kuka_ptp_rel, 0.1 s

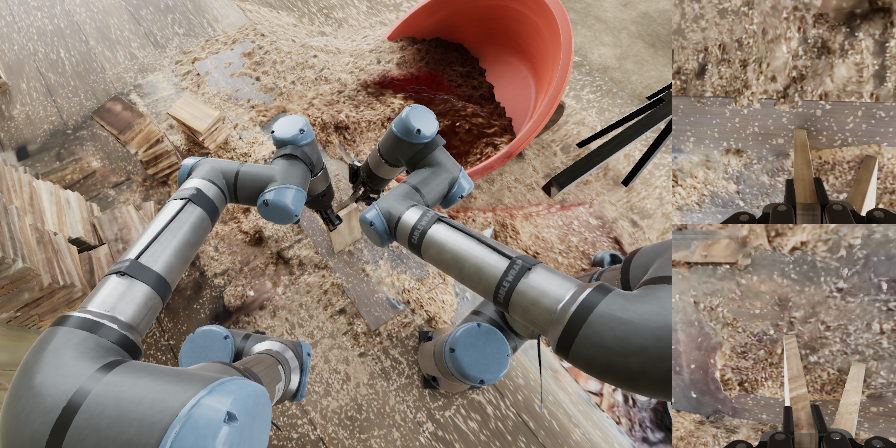R joints -50 -83 -128 -46 103 95, 387 -44 160, 3 32 -95, -81 -55 -21, 15. L joints -99 -80 -124 -73 77 227, 311 25 154, -16 -20 -97, 80 54 -25, 16. Camera -43 -2 949, 41 1 -91, 0 -100 -2

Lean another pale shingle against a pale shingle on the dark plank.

R: PTP_REL {A1 0.04, A2 0.00, A3 -0.18, A4 0.32, A5 -0.04, A6 0.08}
R: GRIP(0.3)
L: PTP_REL {A1 -0.02, A2 -0.10, A3 -0.04, A4 0.04, A5 0.00, A6 -0.02}
L: GRIP(0.0)
